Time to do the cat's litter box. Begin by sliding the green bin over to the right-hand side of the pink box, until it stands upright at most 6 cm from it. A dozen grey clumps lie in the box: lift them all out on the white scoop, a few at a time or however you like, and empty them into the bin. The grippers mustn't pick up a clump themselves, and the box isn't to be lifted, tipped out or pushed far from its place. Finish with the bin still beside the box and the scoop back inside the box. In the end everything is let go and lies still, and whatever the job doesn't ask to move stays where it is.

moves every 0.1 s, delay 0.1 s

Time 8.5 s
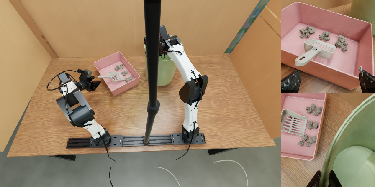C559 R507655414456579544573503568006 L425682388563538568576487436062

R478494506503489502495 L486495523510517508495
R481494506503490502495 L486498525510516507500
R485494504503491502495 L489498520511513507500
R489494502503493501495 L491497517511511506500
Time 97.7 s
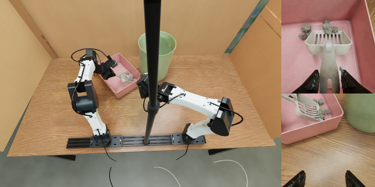C559 R505670364477571566595501532042 L453683400555576536555500416021

R561464501512513501500 L504514500497498502490
R562466500511513500500 L505515499497499501490
R562467499511512499500 L505514500
R561467498511512499500 L505511500
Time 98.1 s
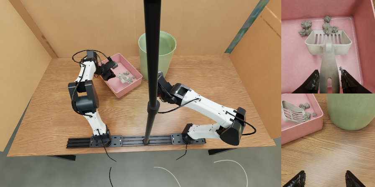C559 R519665362481569570597503524042 L452686400553577536556500417021

R561468497511511498500 L505509499
R561470496511511498500 L505508499
R560472495510510497500 L505508499497500501490
R559473493509509497500 L505508499
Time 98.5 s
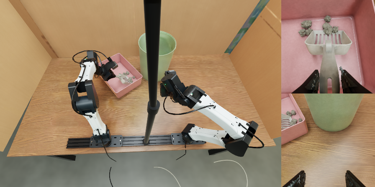C559 R534659361486565575599503515042 L452686400553577536556500417021

R557474492509508497500 L505508499
R541479493508505497500 L504508499
R537480491507504497500 L499508497
R536483491506504496500 L495507496
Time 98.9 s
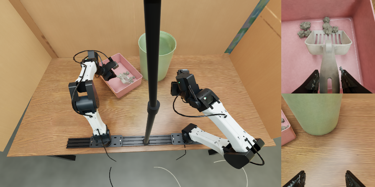C559 R547654360491562578600504508042 L453686400553577536555500417021

R538481491507505497500 L493507495
R530480491507503497500 L492507495
R521484491506502496500 L490507492
R515485493506501496500 L487507490
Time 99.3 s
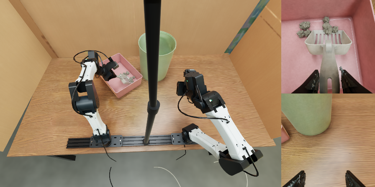C559 R554653359493562578600504505042 L454686400554577536555500417021

R515484494507502496500 L488506491
R515484494507503497500 L486506492
R516483494507504497500 L485505491
R516483494507504497500 L483505491
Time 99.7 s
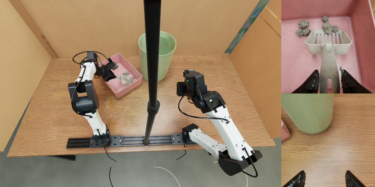C559 R554653358492562578600504507042 L452687398555576535555499416021

R514485495507504497500 L483505491
R510488498505503497500 L483504492
R507492500503503498500 L482504491
R504494501 L484504493
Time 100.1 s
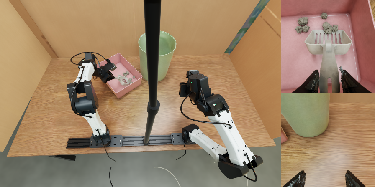C559 R557650357495559581600502505042 L450687397555576535555498416021

R502497500 L487504495
L489504496
L490504496
L490504496
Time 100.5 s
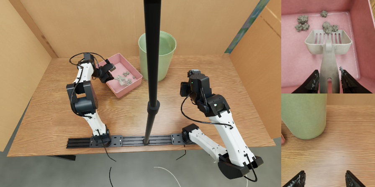C559 R558649357497557582600501504042 L449687396555576535554499416021

L491504497
L493503498
L496502499
L497501500
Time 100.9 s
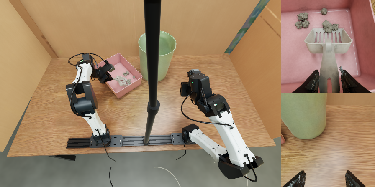C559 R558649357497557582600501503042 L448687395555576534555498416021

L498501500
hold
hold
hold
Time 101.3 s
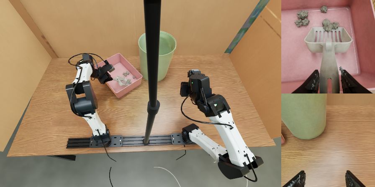C559 R558649357497557582600501503042 L447688395554577534555499416021

R487505507497497500500
R474510514495494501500
R473513516494494500500
R471516518493494500492
R468514518494494501492
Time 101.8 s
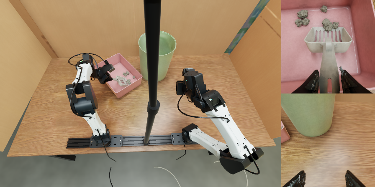C559 R552652360493562578600500509040 L447688395554577534555499416021

R462514520494492502500
R472511514495494502500
R471512513494494502495 L499501498502498498490
R467510515494492503495 L499503496503497496490
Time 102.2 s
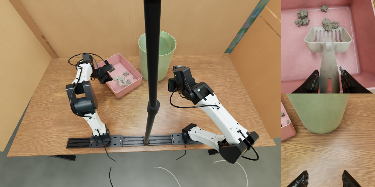C559 R543657366489567573599500515034 L447688395553577534555499416021

R459514519493491503500 L499504494504497494490
R469514512494492502500 L500503496502498494490
R468513511494492502494 L501503496502498493490
R465511514494491503494 L502503496503497492490
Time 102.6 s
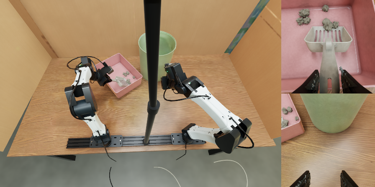C559 R533660371484572568598502521030 L446689393554575538557501418021

R458515519493490502500 L503503494504497490490
R469515512493492501500 L504501496503498492490
R468514511494491502495 L504499498502499493490
R464512514494490502495 L505498499502500493490
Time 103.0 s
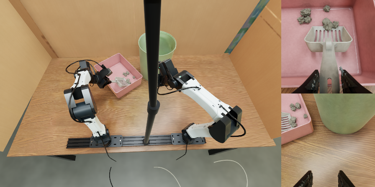C559 R523664377479576561596504528024 L445691391556571543560501420021

R457516517492489502500 L505498499502500493490
R468516511493491501500 L506497499502500494490
R468515510494490501494 L506496500502500494490
R464513513494489502494 L506496501501501495490
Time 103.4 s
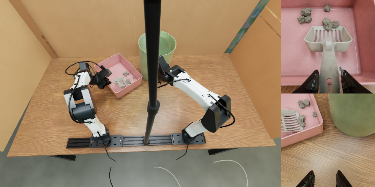C559 R515668382475580555594507533020 L444692390556570544561501421021

R456517516493488502500 L506496501501501495490
R467517510493490501500 L506495501501501495490
R467517509493489501495 L506495501501501495490
R464515511493489501495 L506496501501501495490
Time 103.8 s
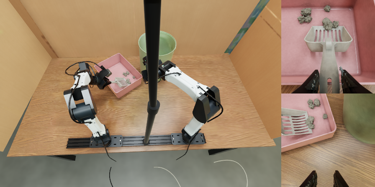C559 R505671387471582549592510539016 L444692390556570544561500421021

R458519514492488501500 L506496501502501496490
R469520507492490500500 L505497501501501497490
R469520507492489500500 L503497501
R465518510492489501500 L502497501
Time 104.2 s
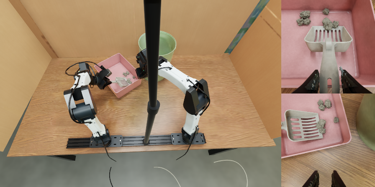C559 R496675392467585541589513544012 L445691390559568544561499421021

R457521514492487501500 L501498501
R468522506493489500500 L501498501
R469524506493489501494
R467522508492489501494
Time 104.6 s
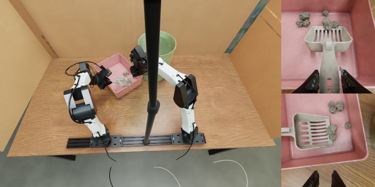C559 R486679397464587533585516550010 L446691390559567544561498421021

R462525513492489501500
R464536511492490501496
R467543510493490501500
R475537505494492501500
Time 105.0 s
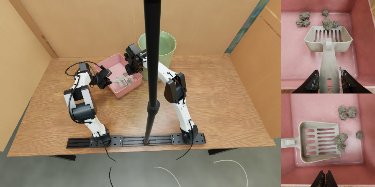C559 R476686404461589525581520555000 L446691390559567544561498421021

R480540504495493501500
R484541503496494500500 L499499501
R486534502497495501500 L499499501
R488536501497495500500 L499499501
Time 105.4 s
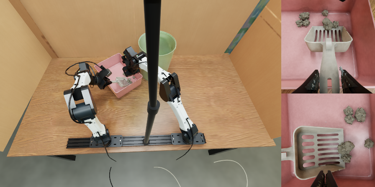C559 R472694406461589522580521557000 L446691390559567544561498421021

R489533500497496500500 L499499501
R491535499497496500500 L499499501
R492535498497496500500
R494533496496496499500
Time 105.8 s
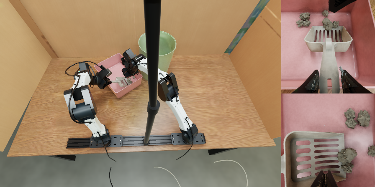C559 R470699409459588523579521558000 L446691390559567544561499421021

R497536493494496498500
R497538493494496498500
R497535494495497498500
R497533494495497498500
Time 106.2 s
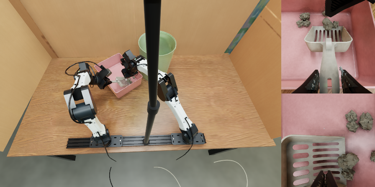C559 R469702410458588523578522558000 L446691390559567544561499421021

R498534493495497498500
R498534493495497498500
R499530492495497498500
R500529491495497497500
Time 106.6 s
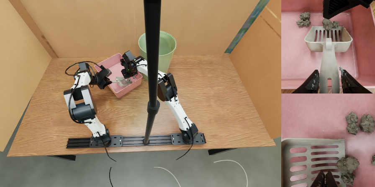C559 R468704411458588524578522558000 L446691390559567544561499421021

R500529491495497497500
R500529491495497497500
R500525491495497498500
R499515493497498499500
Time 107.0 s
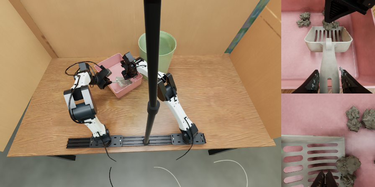C559 R469709410460589521578522558000 L446691390559567544561499421021

R498503496
R497497499
R499497500
R500497501
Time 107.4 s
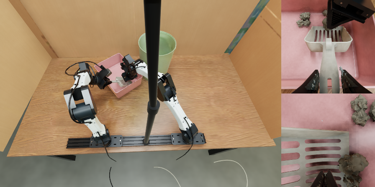C559 R468712408460590518577522559000 L446691390559567544561499421021

R500497501
R500497501
R500497501
R500497501
R500497501
R500497501
R500497501
R500497501
R499501501
R499506502
R499510501
R500516499
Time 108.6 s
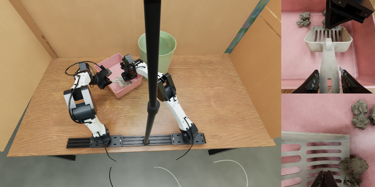C559 R468711409459589520577523560000 L446691390559567544561499421021

R501518498
R501519498
R501517497497500498500
R502516497497500498500
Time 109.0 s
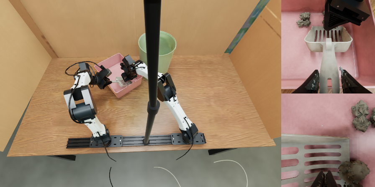C559 R467713410458588520577523560000 L446691390559567544561499421021

R501515497497500498500
R501513497498500498500
R502512498 L499500499
R503512498 L497500498
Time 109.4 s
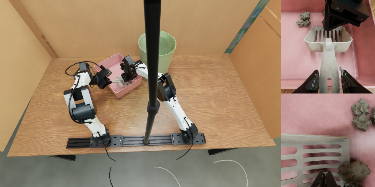C559 R467714410458589520577523560000 L446691390559567544561499421021

R503511499 L497500497
R503509500 L496499497
R504506500 L494499497
R504505501 L493499497
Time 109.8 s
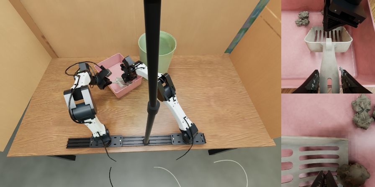C559 R467716410459589519577523559000 L446691390559568544561498421021

R505504502 L493498497
R505504502 L494498497
R505504502 L494498497
R505504501 L494498497
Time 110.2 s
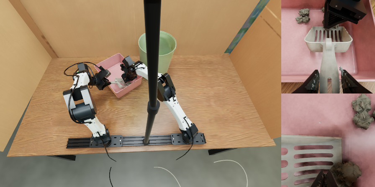C559 R467716410459589519577522560000 L444691389559568543561498421021

R505504502 L494497496
R506504502 L495497496
R506504502 L497497497
R506504502 L498496498
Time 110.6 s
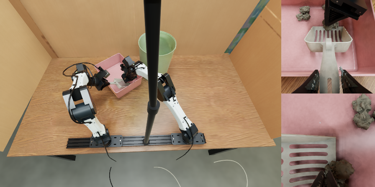C559 R467716410459589519577522560000 L442692388558569543561498421021

R506504502 L499496498
R506504502 L499496499
R506504502 L499496499
R505504502 L500497499
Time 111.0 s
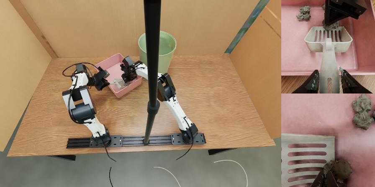C559 R468716410459589519577522560000 L442691388559568544561498421021

R504504501 L500498499
R502504500
R501503499
R501502499
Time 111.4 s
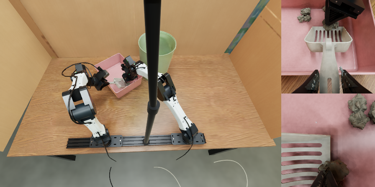C559 R469716410459589519577522560000 L442691388559568544561499421021

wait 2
R502502500 L500501499
R503503500 L499500499
R503504501 L498501498
R504504502 L498500498
R506504504 L497500498
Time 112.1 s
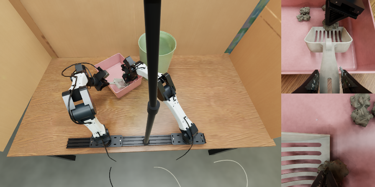C559 R469717410459589517576524560000 L442691387559568544561498421021

R507504504 L497500498
R508502506 L498499498
R510501507 L498499498
R510501508501502498500 L498499498
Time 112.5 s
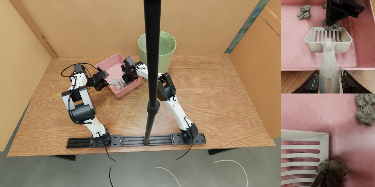C559 R468718409457589516575525561000 L441691387558568544561499421021

R510501508502502498500 L499499497
R507499507 L500500497
R504499505 L499501497
R503497505 L499502497
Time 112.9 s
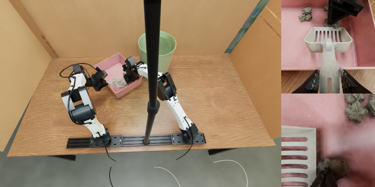C559 R471719410458590516576525560000 L440690386560566545561499421021

R502497505 L499503497
R502497505 L499503498
R502497505 L500503498
R502497505 L500503498
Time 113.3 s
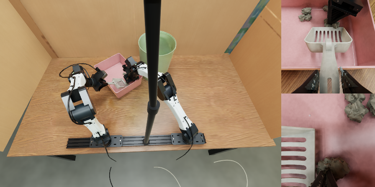C559 R471719410458590516576525560000 L440690386560566545561499421021

R502496505 L500503498
R502497505 L500503498
R502497504 L500503499
R502497503 L500503499
R502497502 L500503499
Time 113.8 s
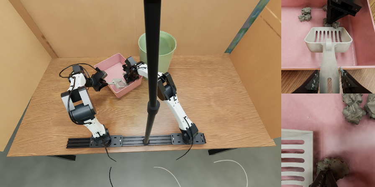C559 R471719411459590517576524560000 L440690386560566545561499421021

R501497501 L500503499
R501497501 L500502499
R501497501 L500502499
R501497501
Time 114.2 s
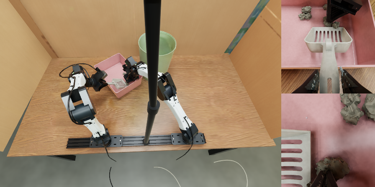C559 R471719411459590518577523560000 L439690386559567545561499421021

R500497500
R500497500
R500497500
R500497500
R499497500
R499497500
R495494498499499500500
R491491497498499499500
R484490496498499500500
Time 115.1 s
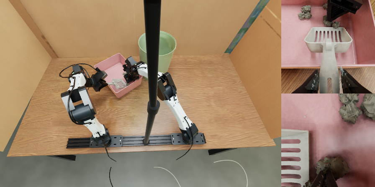C559 R472719410461591517577522559000 L439690386559567545561499421021

R476495496500498501500
R474506489498498501500
R472512483496498500500
R471511482495498500500
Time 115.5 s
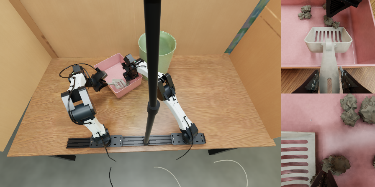C559 R471715410463591517578521560000 L439691386559567545561499421021

R471508484496499501500
R477506490498499502500
R482506493
R487507493 L499500502
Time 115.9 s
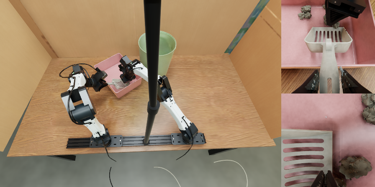C559 R466715407464592514577521560000 L439691386559567545561499421021

R489509491497500501500 L497500504
R490511489496499501500 L495500507
R492511487496499500500 L494500509
R491511487496499500500 L493499510
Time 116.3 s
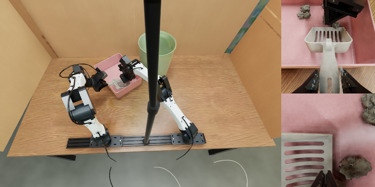C559 R466715407464592514577521560000 L440691385559567544561498421021

R490509488497499501500 L494499509
R488505490498499502500 L494498509
R488504490498499502500 L494498508
R489499494498499503500 L494498508
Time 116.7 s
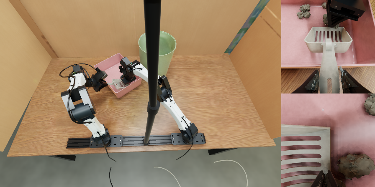C559 R467718406466593512578520559000 L439691386560568543560498420021

R492498496499499503500 L494498508
R495498499499499503500 L495499506
R498499501 L497499504
R497499500 L498499502
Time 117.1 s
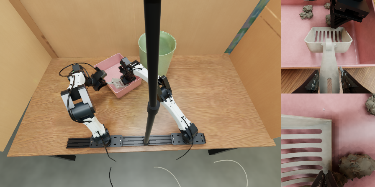C559 R467718406466593512578520559000 L438691387559567544561498421021

R498499501499499503500
R501499502499499503500
R500499502
R501497503499498503500
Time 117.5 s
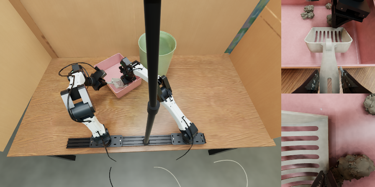C559 R468720406467594512579520559000 L438691388559567544561499421021

R500494503499498503500
R499494502499498503500
R497494502500498503500
R494493501500498504500
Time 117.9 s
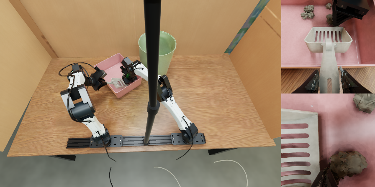C559 R470720407468594512579520558000 L438691388559567544561499421021

R493493500500498504500
R493493500500498504500
R493494500500498504500
R494494501500498504500
R495494501500498503500
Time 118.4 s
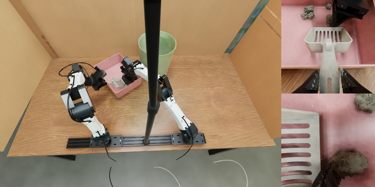C559 R470720407467594511578521559000 L438691388559567544561499421021

R496494502
R497497502
R500502500
R502505499
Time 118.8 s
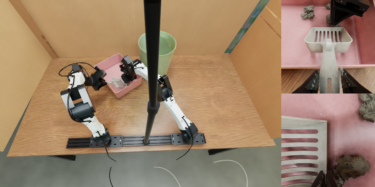C559 R468717408463592512576523560000 L438691388559567544561499421021

R502506499
R502507499
R502506499
R501506499
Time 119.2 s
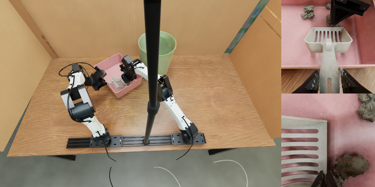C559 R468716408463592512576523560000 L438691388559567544561499421021

R501506499
R501505499
R501504500
R501503500
